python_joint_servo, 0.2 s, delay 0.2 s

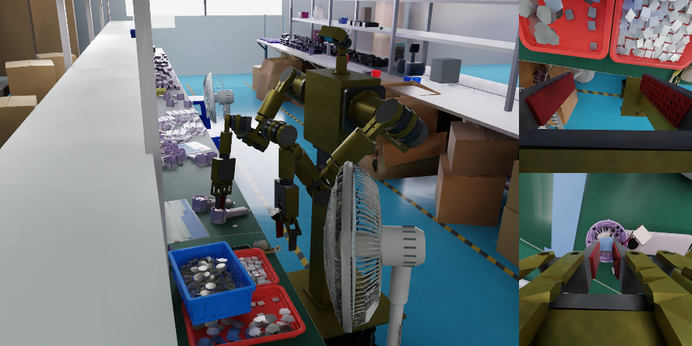R joints -54 101 -151 86 23 -107 -47, 466 -112 79, 13 4 -99, -91 -40 -13, 17. L joints -126 -106 90 -109 25 144 10, 409 442 168, 0 2 -100, 2 -100 -2, 83. Camera 949 1676 891, -32 -88 -34, -94 34 0
right.servo_j([-0.936, 1.759, -2.632, 1.508, 0.394, -1.863, -0.813])
right.gripper.move(0.017)
left.servo_j([-2.203, -1.854, 1.564, -1.894, 0.432, 2.507, 0.172])
left.gripper.move(0.083)

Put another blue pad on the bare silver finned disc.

right.servo_j([-0.940, 1.758, -2.635, 1.498, 0.390, -1.857, -0.813])
right.gripper.move(0.016)
left.servo_j([-2.212, -1.851, 1.560, -1.886, 0.429, 2.507, 0.171])
